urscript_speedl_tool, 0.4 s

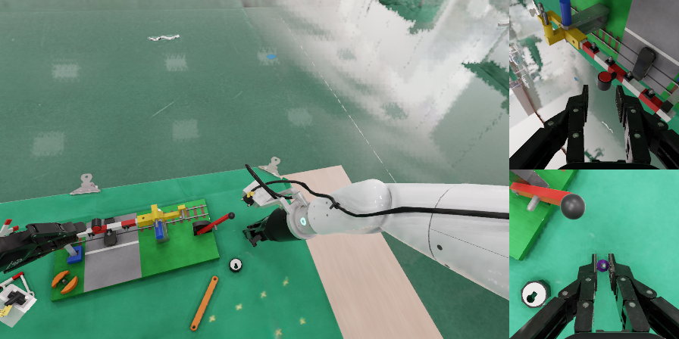R 52 706 369, -38 86 33, 68 1 74, 13. L -300 573 279, 44 63 64, -62 73 -29, 30. Camera 742, 7 77 63, 100 -9 0

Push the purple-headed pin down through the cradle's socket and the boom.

speedl(in_tool([0.043, -0.049, -0.081, 0.21, 0.08, 0.17]), a=5) # right
rq_move(255) # right
speedl(in_tool([0.029, -0.055, -0.080, 0.41, 0.09, -1.32]), a=5) # left
rq_move(177) # left
